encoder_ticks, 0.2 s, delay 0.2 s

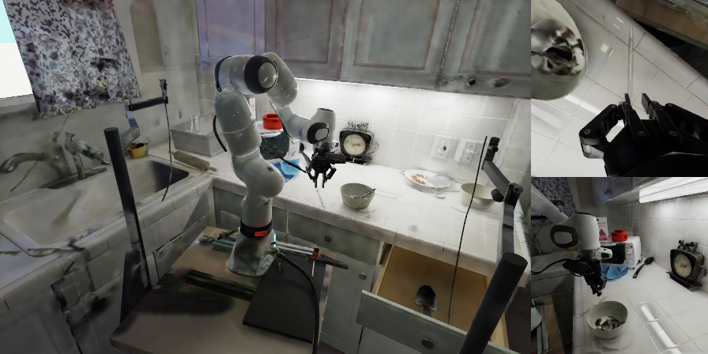R joints -42 -19 13 -158 7 139 -53, 327 -189 55, 1 1 -100, -33 94 0, 28. Camera -877 -304 676, 86 26 -44, 29 -96 0
1567,1829,2197,254,2122,3631,1443,28

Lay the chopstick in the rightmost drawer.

1568,1861,2201,251,2116,3666,1437,28
